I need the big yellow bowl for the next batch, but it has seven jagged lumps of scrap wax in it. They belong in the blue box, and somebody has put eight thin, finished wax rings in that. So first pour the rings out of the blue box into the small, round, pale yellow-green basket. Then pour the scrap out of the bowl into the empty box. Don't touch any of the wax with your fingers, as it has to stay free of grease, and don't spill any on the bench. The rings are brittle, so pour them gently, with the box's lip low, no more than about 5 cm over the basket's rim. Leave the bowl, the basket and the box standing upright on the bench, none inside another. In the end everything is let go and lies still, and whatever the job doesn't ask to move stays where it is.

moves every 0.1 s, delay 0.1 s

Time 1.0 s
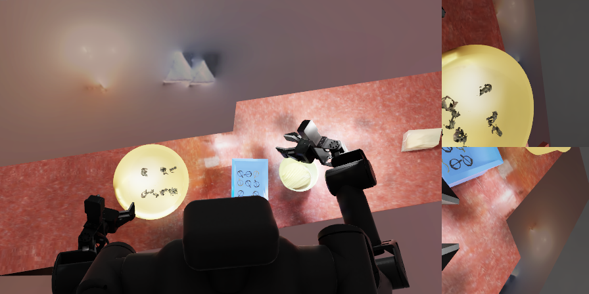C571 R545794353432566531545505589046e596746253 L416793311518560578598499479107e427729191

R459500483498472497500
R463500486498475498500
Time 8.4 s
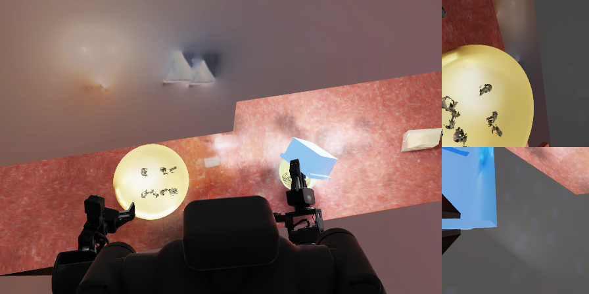C571 R555768332493497600440420493013e590734209 L416793311518560578598499479107e427729191

hold
R501497503497500503490
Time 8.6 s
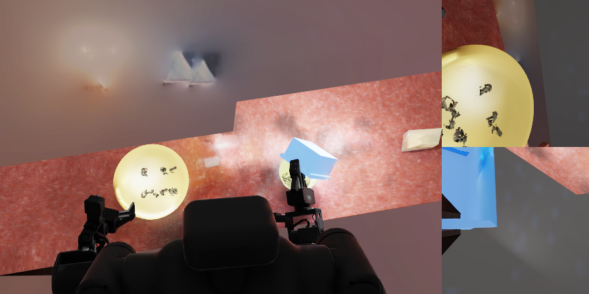C571 R555768332493497600440420493013e591734209 L416793311518560578598499479107e427729191

R504494507493500505490
R509488513488500508490 Le484492500
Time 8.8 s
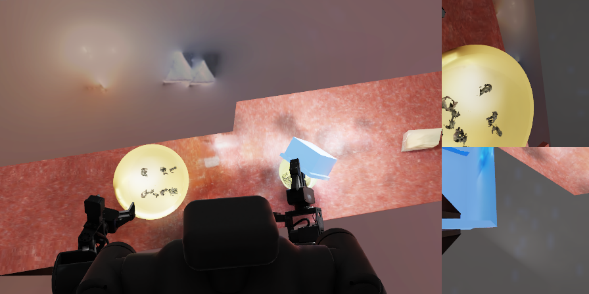C571 R556768333493502600443418498013e593733210 L416793311518560578598499479107e426728191

R513486518484500511490 Le480490500
R515484523482499514490 L501502498
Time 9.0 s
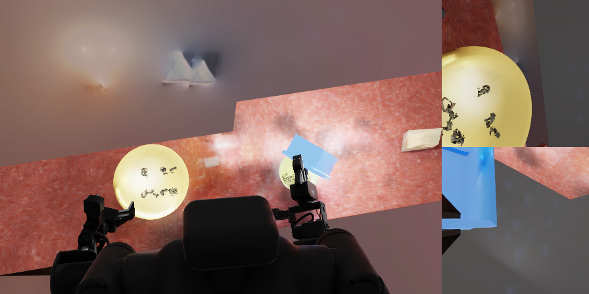C571 R559766337493515599450414510013e599730212 L416793311517560578598499479107e424727191

R516485526480499515490 L501502498
R517487528479499514490
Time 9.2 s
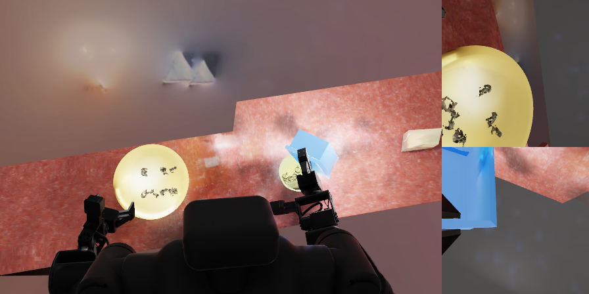C571 R562766341491531595461411525013e606727217 L416793311518560578598499479107e422726191

R518488530480499514490 Le488494501
R519488530481499514490 Le486492501
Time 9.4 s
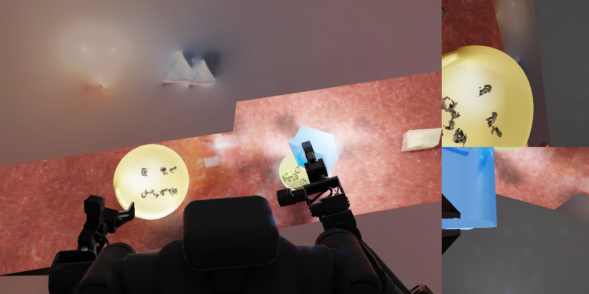C571 R565765347486546588471413541013e612725223 L416793311517560578598499479107e421725191

R519488531480498514490 L501501499
R517490529480498513490 L501501499
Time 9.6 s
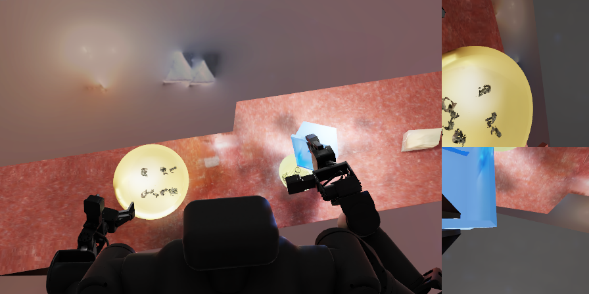C571 R567764352478559578480419556013e617724231 L416793311518560578598499479107e419724191

R516490528480499513490
R501495520479498514490
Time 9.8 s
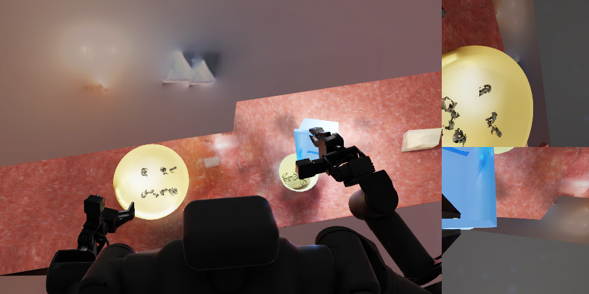C571 R570764356471569567488428569013e619723240 L416793311518560578598499479107e419724191

R490497516480498514490 Le493496501
R471506505479498514490 Le492495501
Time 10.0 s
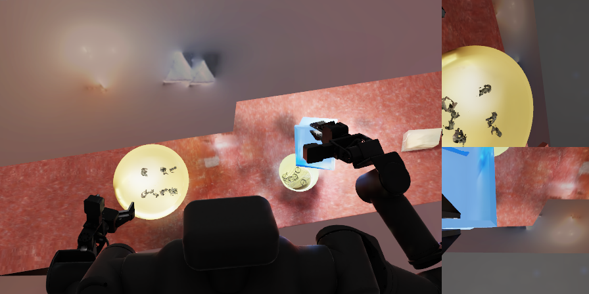C571 R567763358462575554494439579013e620724248 L416793311517560578598499479107e418724191

R460511498478498514490 L501501499
R450518491477497516490
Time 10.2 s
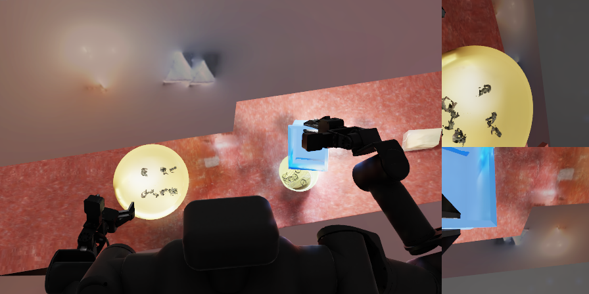C571 R560766357455579541498454589013e618726255 L416793311518560578598499479107e417723191

R448523489477498515490
R445529485477498515490
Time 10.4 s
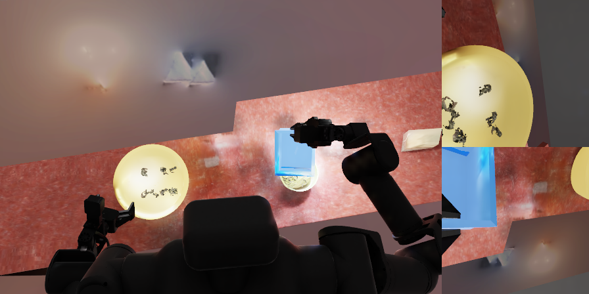C571 R550771354446580526501470595013e614731261 L416793311518560578598499479107e417723191

R444532483478497515490
R450540482480498513490 L497501507498501495460
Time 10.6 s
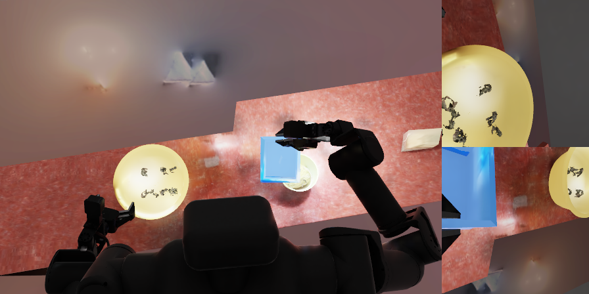C571 R539778350437577512502486599013e608736265 L416793311518560578598499479107e416723191

R455545482482498511490 L494501515497502490460
R465546484485498508490 L485499529496504485460
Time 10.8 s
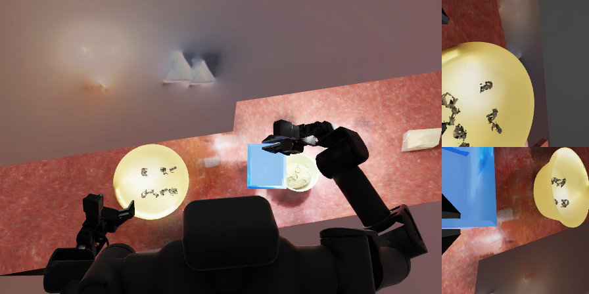C571 R530787347431573502502499600013e602741267 L416794313524561576597490477078e414725194

R473545488489498506490 L481500536494505480466
R484537492493499504490 L477498542494505480479
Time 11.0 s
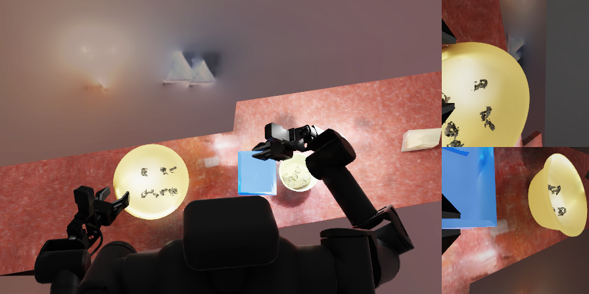C571 R524796344429570496500507600013e597744268 L414795319537559571593473474055e408729202

R491530494496500502490 L478498541493505480489
R497521498 L482498534495503484500
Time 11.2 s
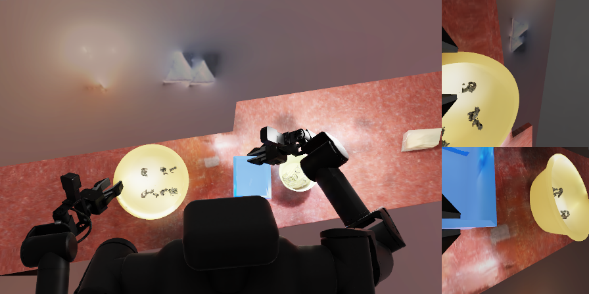C571 R522802343427569494500510600013e594746269 L409795326549556566586457472045e401732212

R498516499 L487499527497502488500
R499510500 L495500514498501493500
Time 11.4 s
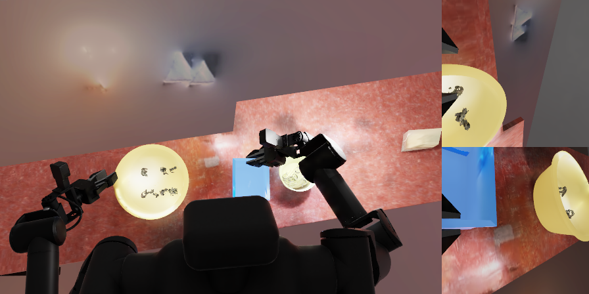C571 R522805343427568494501510600013e593746269 L407795331556553564581449472045e398734220

R499507499 L497499506
R499504499
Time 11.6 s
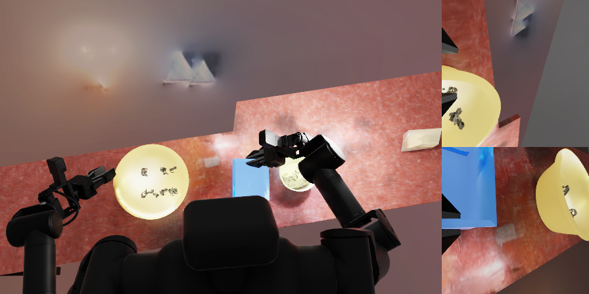C571 R522807343427568493501510599013e593746269 L406794333556552564580448472045e397734222

R499501499
hold
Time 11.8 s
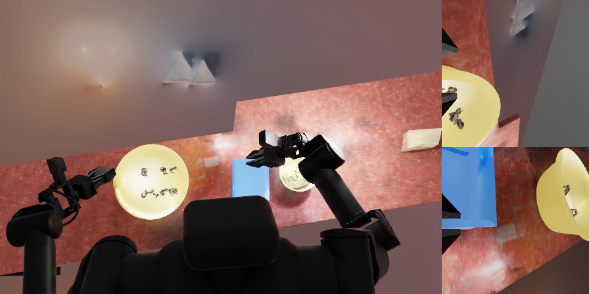C571 R522807343427568494500510600013e593746269 L406794333556552564580448472045e397734222

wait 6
R500501499499500500514 L505507503
R500501499499500500511 L511514505500499499500
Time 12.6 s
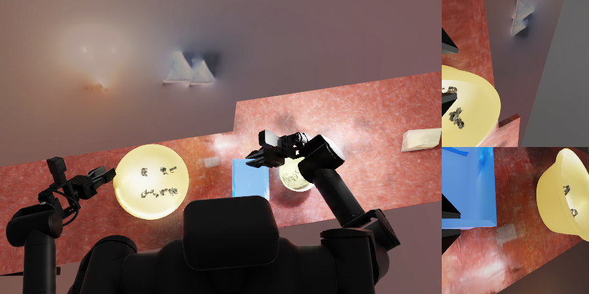C571 R522807343427568493500510599014e592746269 L406795333556552564580448472045e397735223

R500500500500500500530 L518521507
R500499501500500500524 L521525509
